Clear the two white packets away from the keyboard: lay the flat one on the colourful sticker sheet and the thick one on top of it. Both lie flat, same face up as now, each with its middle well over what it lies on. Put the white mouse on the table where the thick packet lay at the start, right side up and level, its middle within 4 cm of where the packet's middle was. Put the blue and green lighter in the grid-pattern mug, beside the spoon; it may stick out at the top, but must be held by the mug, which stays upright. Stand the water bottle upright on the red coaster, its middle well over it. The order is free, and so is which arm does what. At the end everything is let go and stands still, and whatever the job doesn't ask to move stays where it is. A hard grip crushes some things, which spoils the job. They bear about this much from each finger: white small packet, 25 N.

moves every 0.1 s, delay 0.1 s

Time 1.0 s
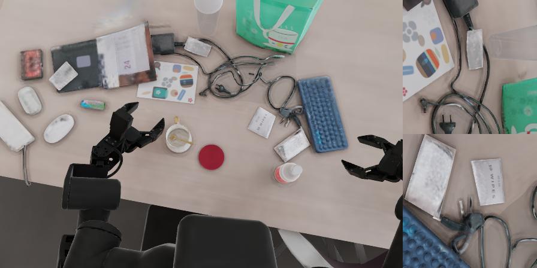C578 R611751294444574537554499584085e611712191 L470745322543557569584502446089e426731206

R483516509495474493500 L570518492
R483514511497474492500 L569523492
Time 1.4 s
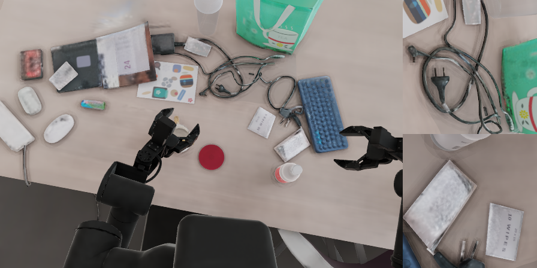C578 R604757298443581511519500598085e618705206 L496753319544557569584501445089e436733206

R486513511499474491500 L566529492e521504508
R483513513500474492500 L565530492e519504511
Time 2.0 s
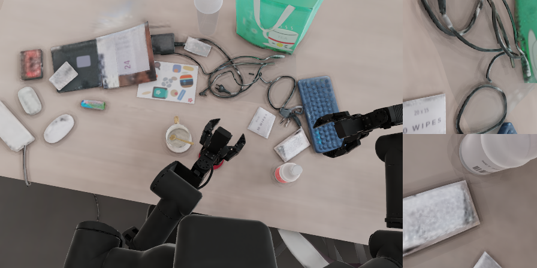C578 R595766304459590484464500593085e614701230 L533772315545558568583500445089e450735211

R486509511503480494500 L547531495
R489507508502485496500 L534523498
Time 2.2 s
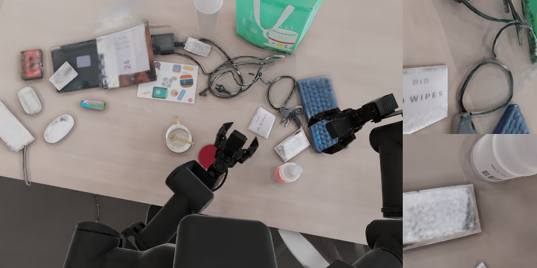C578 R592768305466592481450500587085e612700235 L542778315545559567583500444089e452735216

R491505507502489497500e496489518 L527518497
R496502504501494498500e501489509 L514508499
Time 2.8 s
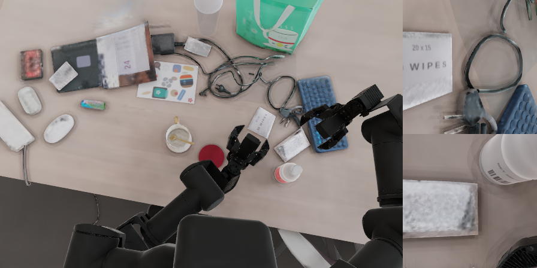C578 R590769307471593479442500581085e611698240 L549782314545559567583500444089e453736221

hold
L512503516500500501507
L522506531500500501507
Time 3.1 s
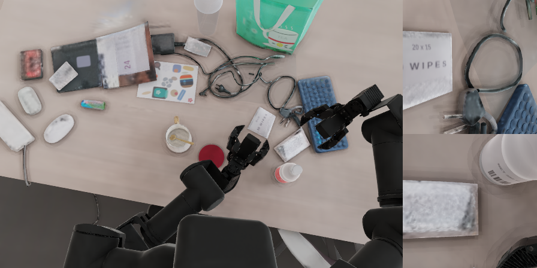C578 R590769307471593479442500581085e611698240 L550784315545560566583500444090e454735225

L523506535501500500506
L518511528
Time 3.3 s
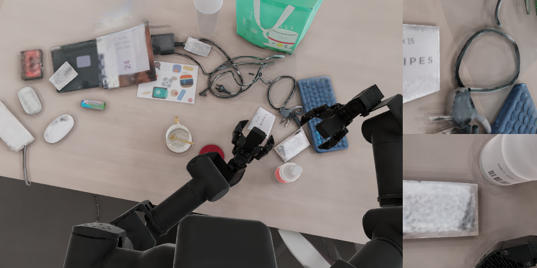C578 R590769307471593479442500581085e611698240 L555785322545559567583500444095e456735234

L509512514
L502508506
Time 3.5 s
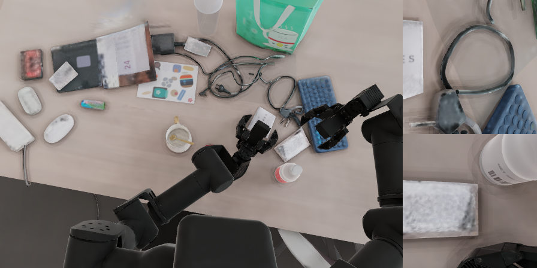C578 R590769307471593479442500581085e611698240 L558788325545559567583501444095e458734239

L501504500500501500494e492497514
L501501499500501500494e490497517
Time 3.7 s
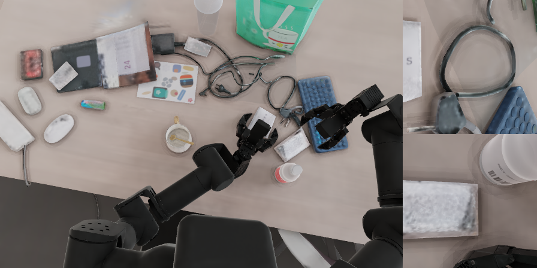C578 R590769307471593479442500581085e611698240 L558788325546559567583499444095e457733242

L499499501501501502488
L499500500500500501488
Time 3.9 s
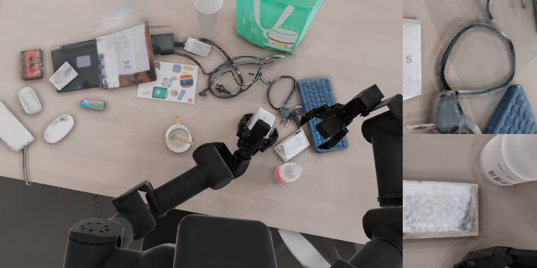C578 R590769307471593479442500581085e611698240 L558788326545559567582501443090e455733244

L499501499500500500488
L499502499500500500488e496498507
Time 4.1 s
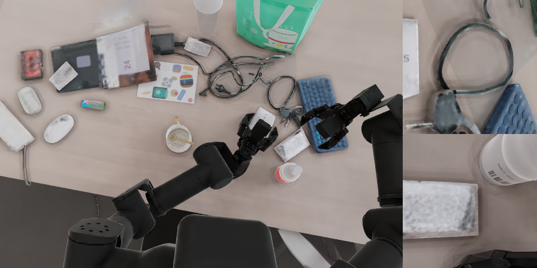C578 R590769307471593479442500581085e611698240 L558787326546559567582501443082e455732244

L498502499500500501488e496498507
L499503499500500501488
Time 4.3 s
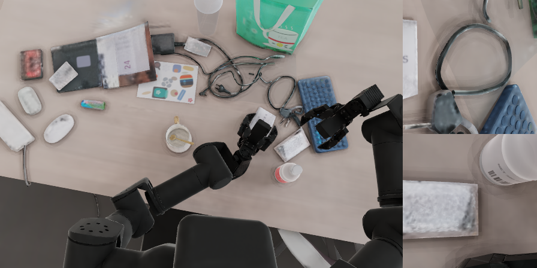C578 R590769307471593479442500581085e611698240 L558787326546558567582501443075e455732245

L498504499499500501491
L498504499499500501492
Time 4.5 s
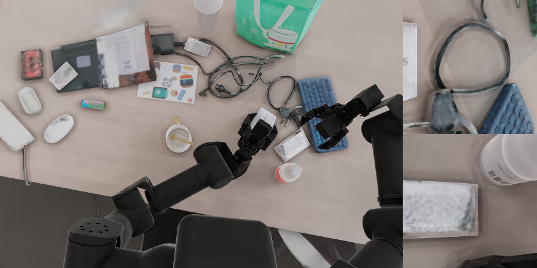C578 R590769307471593479442500581085e611698240 L558787326546558567582501443074e455732246

L498504499499500501494
L498504499499500501494
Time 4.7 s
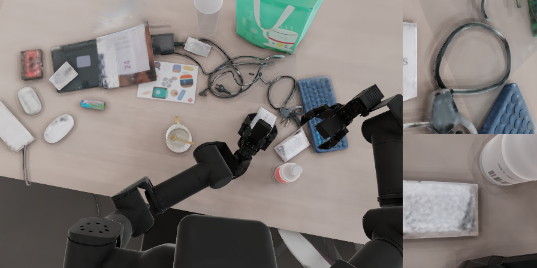C578 R590769307471593479442500581085e611698240 L558787326546558567582501443074e455732245

L498488499500501501504
L499473500
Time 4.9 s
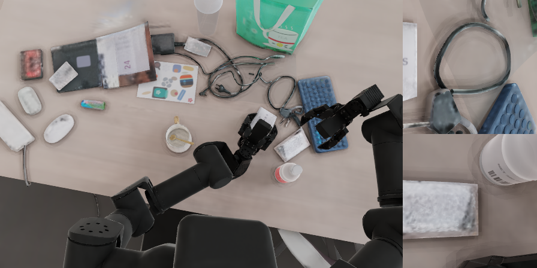C578 R590769307471593479442500581085e611698240 L558787325545560566582501443074e454732246

L484457500501506499500
Re507490500 L470448499501511498500e447493519
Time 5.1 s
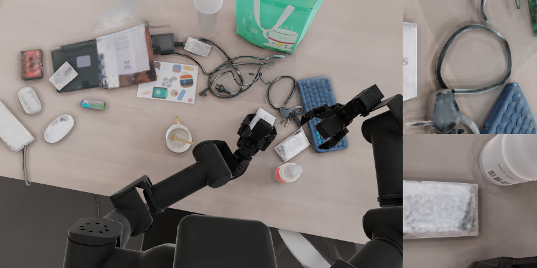C578 R590769307471593479442500581085e611697240 L556780323548560564580501439074e449732247

R491509494498500503500e504493501 L449454504502515499500e428485523
R486518488496500505500 L443457506503518498500
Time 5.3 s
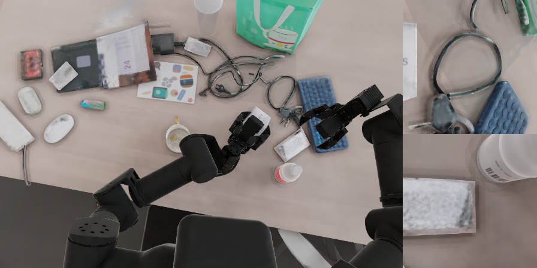C578 R589770307470593478442500581085e612696240 L546772323555560558572500431074e436729251

R477530485495500508500 L435470514502520499500
R475536485494501509500 L435478519502522500500
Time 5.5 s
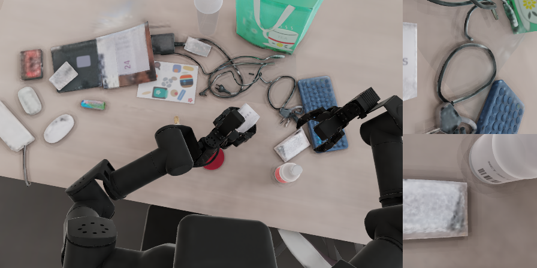C578 R585775304465590475442499581085e610698241 L534767324564560548561499421074e420722255

R481534488495501507500 L433485528503521500500
R488529493496500505500 L434489529502522500500e454458508
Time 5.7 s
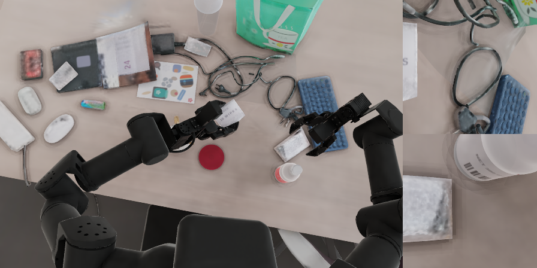C578 R581782301460587472442499581085e605701244 L521764328572559537546500411074e407714258

R494520498497500503494e480499521 L434498532501522501500e471468508
R495513501499501502494e483496519 L435500536501521500500
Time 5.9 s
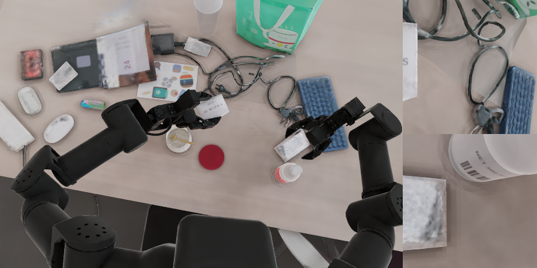C578 R579787300457585470442500581084e601701248 L507764333577559523530499404074e401707260

R500505502500501500488e493497508 L445508539502517500500
R500501501500501500488 L455516539501514501500
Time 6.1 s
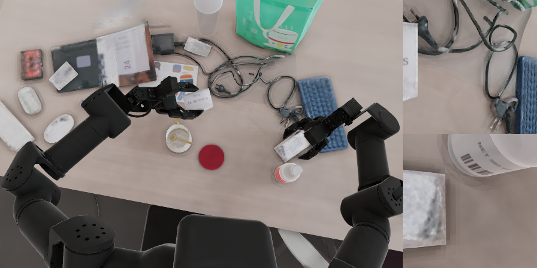C578 R579788300457585470442500581079e599701250 L495766341579559513516500401074e401704263

R499500502500500500488 L479525535500509500500
R498501502500501500488 L494531537501504499500
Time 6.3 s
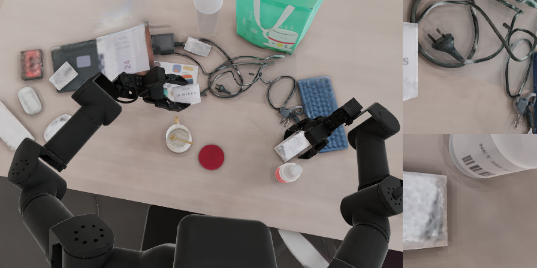C578 R580788300458585469442500581073e599701251 L489771347580560506508500400074e407705268

R497502501500501500488 L501533525
R498502500501500501488 L498531518
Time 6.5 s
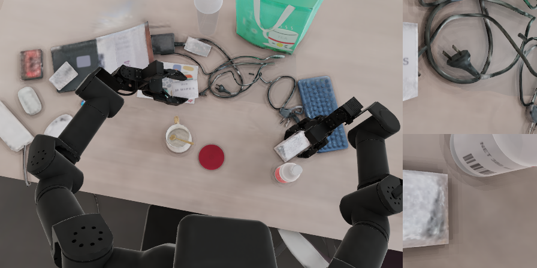C578 R580788301458585470442500582066e599701251 L490779352580559505506500400074e416708273

R498490499500500500488 L497520510
R497478500500501500489 L499511507
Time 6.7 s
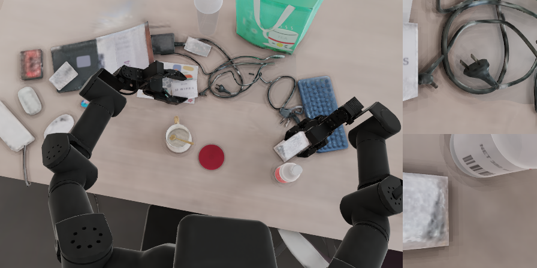C578 R579787301458585469442501581061e601700249 L489785353580560505506499400074e422709275

R485474507501505502492e529490480 L500501506502500500518
R474479514500510502495e521490486 L502496505502501500518
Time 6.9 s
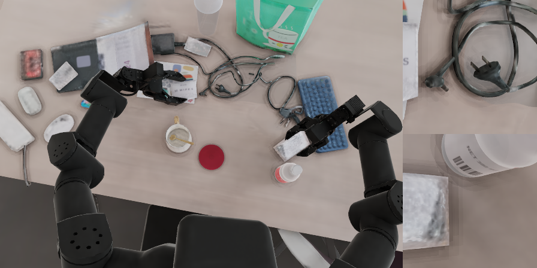C578 R577781302455585472446499584059e606699245 L488787353580560505506500400076e424709276

R457489520498514501495 L502495504502501499515
R443494528499519503494 L502494505501500499507
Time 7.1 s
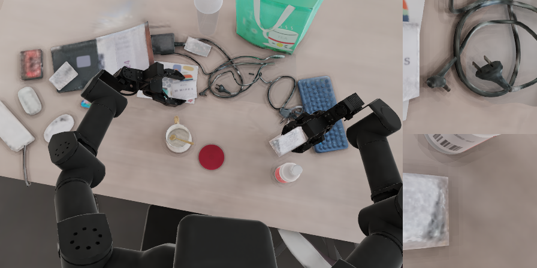C578 R570778307453585475454501589059e608699243 L488787353580560504505500400090e425709276

R436497529499521504504 L499486504
R435497530499521505500 L496476504
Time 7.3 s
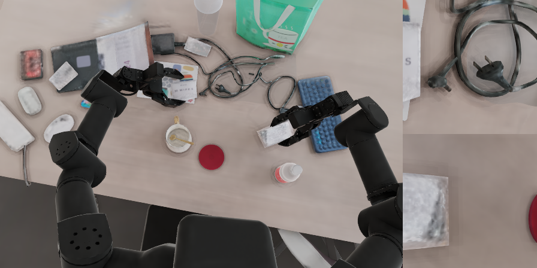C578 R558778313448583483469500595059e607700243 L488785354580560504506499400091e423709276

R435497530500521505500 L481476496502498500500
R435497530500521504500 L468478489501495500500e454497471
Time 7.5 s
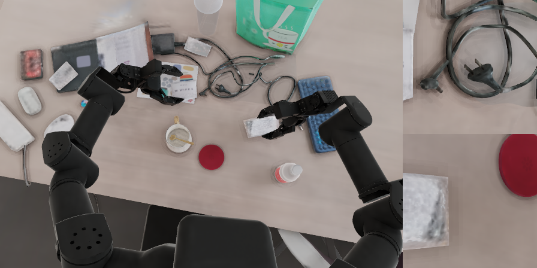C578 R546777321443582492485500599059e604702244 L485780354580560506507501400091e416708273

R435497529500521504500e470522506 L451487480500492501500e449496462
R434496529500521505500e463524508 L445493477501490500500
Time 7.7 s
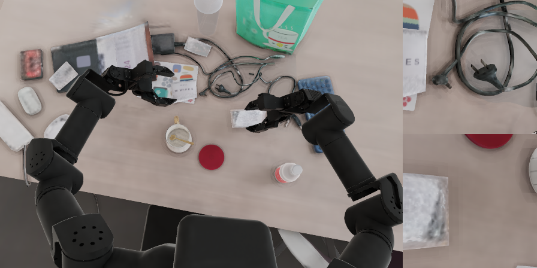C578 R534776328441581501501499600059e599706245 L475777351579561511513501401091e406706266

R433497529500521505500 L438499473500490501494
R435497529500521504500 L439499472499490501494
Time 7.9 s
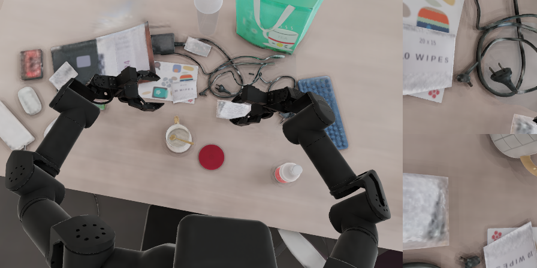C578 R521776334439579511517500599059e591710247 L462777346577561517521501402091e396703258

R434497530501521504500 L439498473500490502495
R434498529501521504500 L439499473500490502500
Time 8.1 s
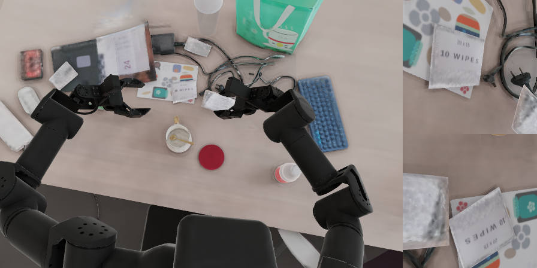C578 R509775342440577522533499594059e581713250 L450776341575562523528501404087e388698251

R440499526501519504500 L439499472499489501500
R445499524501517503500 L438500472499489501500e477469473
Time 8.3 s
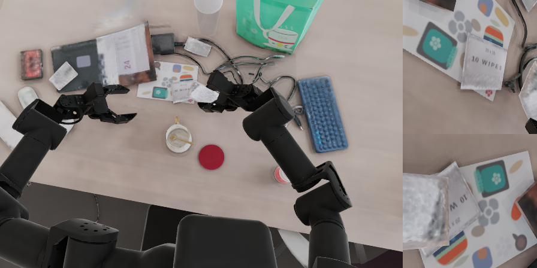C578 R497775348442575531546499589059e569715252 L437776336573563529536501407086e382691245

R458501518500513502500 L438500472499490502500e482468478
R466500513500510502500 L438500473499489502500
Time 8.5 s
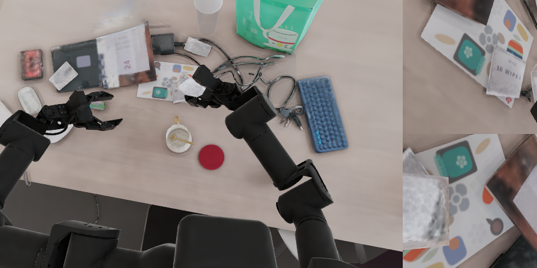C578 R487775352443573537555501583059e562714255 L425775331570563533542501409086e378684241

R488501508501505499500 L436501473499489502500
R498500503 L435502471498489502500
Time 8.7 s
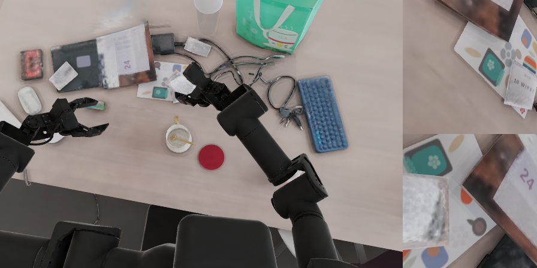C578 R484774354445573540559501580059e560712257 L412774327567564539549502413086e376678240

L434503471498489503500
Re508492507 L434504470497489503500
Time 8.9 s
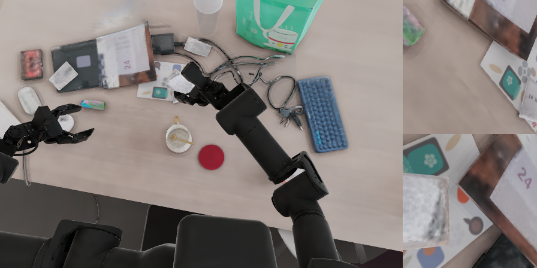C578 R484775354445573540559501581059e560711258 L400774322563564544556501417086e375672240

Re509491508 L434503470497489503500
R505501502 L435502471498490503500
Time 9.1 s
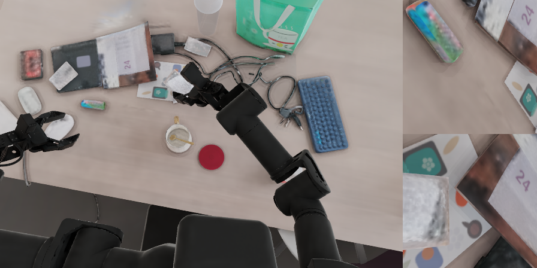C578 R484775354445573540559500581059e561710258 L387774316558566547563501422086e374670240

L440501474499491503500
R499501499 L446501477499491502500
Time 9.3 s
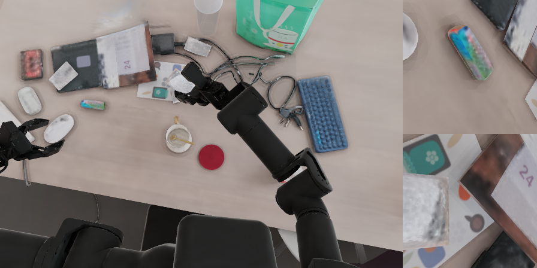C578 R484775354445573540559499581059e562710259 L374774311554567550568501426086e374670239

L459500483499493501500
Re507492506 L468499488500494501500
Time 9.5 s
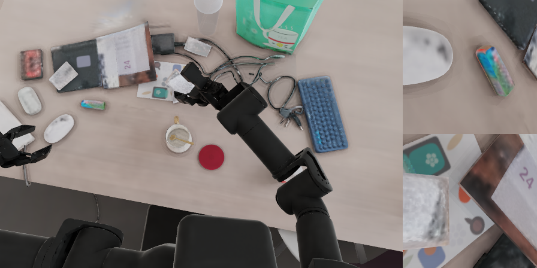C578 R484775354445574540559500581059e562709259 L366775307551569552571500430086e374672237

Re507492506 L483498496501497501500
R504500502 L493500499
